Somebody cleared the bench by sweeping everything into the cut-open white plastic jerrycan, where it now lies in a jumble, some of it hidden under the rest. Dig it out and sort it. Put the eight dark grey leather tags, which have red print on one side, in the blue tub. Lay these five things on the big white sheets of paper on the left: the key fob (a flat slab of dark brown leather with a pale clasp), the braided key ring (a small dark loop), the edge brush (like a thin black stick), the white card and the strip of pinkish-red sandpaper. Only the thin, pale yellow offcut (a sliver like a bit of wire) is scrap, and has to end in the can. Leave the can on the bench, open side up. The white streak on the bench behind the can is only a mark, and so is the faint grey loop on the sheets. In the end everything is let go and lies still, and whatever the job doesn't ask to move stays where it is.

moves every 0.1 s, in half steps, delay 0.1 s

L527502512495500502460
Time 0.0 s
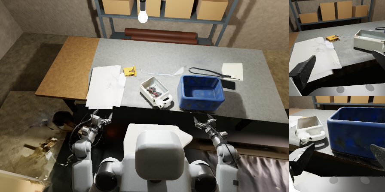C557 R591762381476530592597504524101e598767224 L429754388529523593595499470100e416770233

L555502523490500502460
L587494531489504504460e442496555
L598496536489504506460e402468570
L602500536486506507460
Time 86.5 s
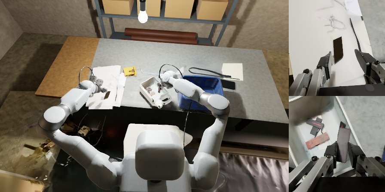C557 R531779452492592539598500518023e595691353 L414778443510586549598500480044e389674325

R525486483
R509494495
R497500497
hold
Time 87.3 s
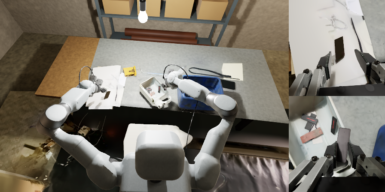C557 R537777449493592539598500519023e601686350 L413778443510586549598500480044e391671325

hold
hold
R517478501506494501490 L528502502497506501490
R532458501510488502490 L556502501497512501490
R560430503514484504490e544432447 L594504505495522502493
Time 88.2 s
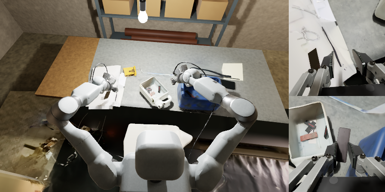C557 R552757450480584550593500538023e614673335 L440778445517589542592501460035e403667336

R612436505513478506490 L627504510496530505500
R624484508505482502490 L629504510496530505500
R623526510498484499490 L626508507495528506500e588496549
R606574509494484495490 L627506510495528506500e596498546
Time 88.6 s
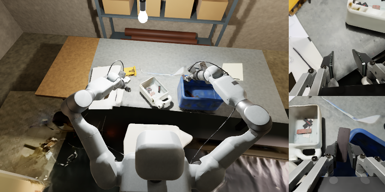C557 R573749450467580550584500554023e623673325 L466779446522591534581502442035e418666346

R596596511493486492490e481526537 L625504511497528507500
R581612506489486491490e472534551 L618504512498526505500
R576616506490486489490 L621504509498526505500
R571618508489486491490 L593504509498520504500
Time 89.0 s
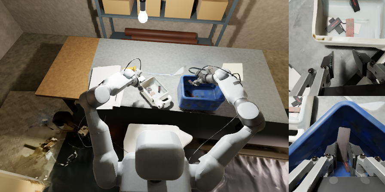C557 R589767450465584541576500565023e620679332 L492780447525593526568503426035e436667354

R568620505489486491490 L568502509498514504500
R563614507492488490490 L527502508
R561610506493488490490 L509500504
R541588506497494492490e475584530 L497500503
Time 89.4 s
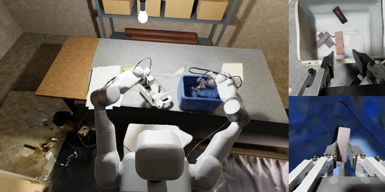C557 R600790451465588531568501574022e613693343 L504781447525594523561504421035e446670357

R526568505498500495490 L497502503
R506530507500502500514 L497502501
R503510503500500500514 L497502501
R502498505500500500512
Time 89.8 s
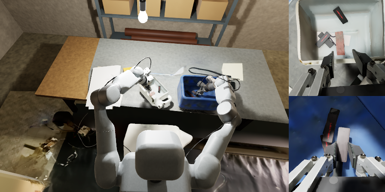C557 R604801451467590529566500575027e610704347 L504781448525594523561504421035e446670357

R501500503500500500505
hold
hold
hold
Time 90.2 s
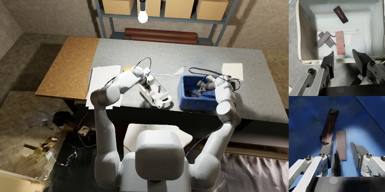C557 R605801451467590529566500575035e610703346 L504781448525594523561504421035e446671358

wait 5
R498474495502502501500 L506522505
R494446489504504502500 L515544511
R487406481505504504500 L522566514
R477386474506504507500 L527572519
R474374471507504508500 L525574522
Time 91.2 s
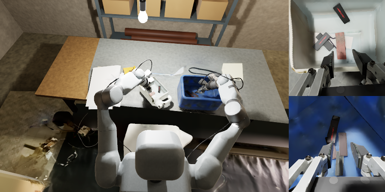C557 R604789449467589532569500572035e616693340 L506790450525594523561503421035e449677360

R473374468506504507500e553444427 L524576524
R473378468506504507500e545458430 L520570520e516572518
R470376475509502509500 L517564516e511568514
R476404480506500505500 L516542509
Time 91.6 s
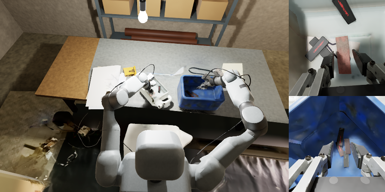C557 R601765443464586537572500569035e626682327 L510804454524594523561504421035e454690364

R484432486503502503500 L509528504
R492468490 L506514501
R495488496 L504514495
L503514493500502500465
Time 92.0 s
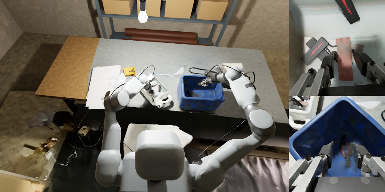C557 R598753441463584540573500568035e628677321 L511807456525594524561504421035e455695365

Re496490500 L503514493500502500465
Re496490500 L501516487497500501474
L501516487497500501474
L501514487497500501474
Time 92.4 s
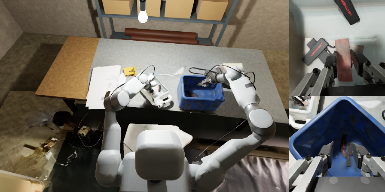C557 R598753440463584539573500568035e628676321 L512807457525593525561505421026e455695365

L501494487
L501474487
L510440498
L519410511
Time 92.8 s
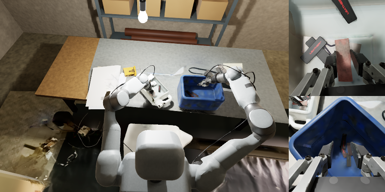C557 R598753440463584539573500568035e628676321 L512805455524594523561504421026e454692365

Re488480501 L521400497
Re488476503 L521402474e471432482
R507502499 L508420444e450426475
L504434427
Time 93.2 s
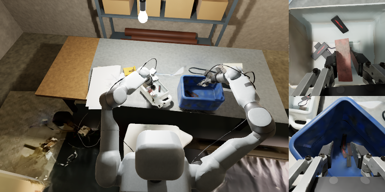C557 R598753440463584539573500568035e626674321 L514786453524594524562504422026e451681362

L502456428
L501468444
Re490482502 L501486470e498466484
R499496502e490484502 L503494488e510482493
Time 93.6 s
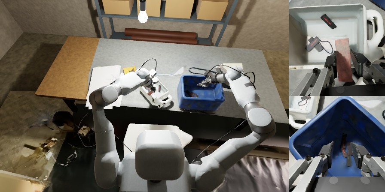C557 R598753440463584539573501568035e626673321 L514778442525594524562504421026e443670357

L499502497
L502502496
L501502498
hold
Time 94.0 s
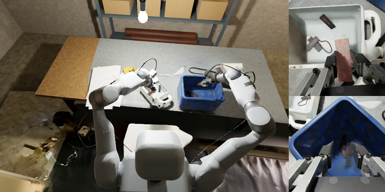C557 R598753440463584539573500568035e625672322 L514777441525594524561504421026e444668356

hold
hold
hold
hold
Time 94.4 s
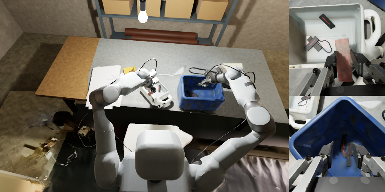C557 R598753440463584539573500568035e625672322 L514778441525594524561504421026e444668356

R473500505503496499500 L470500504500496500490
R445500510503492499500 L439500508498490499490
R399500514502490501500 L396500516498484499490
R379504520502490501500 L374500517498484499490
R367514517500488500500 L362500519500486500490e443486476
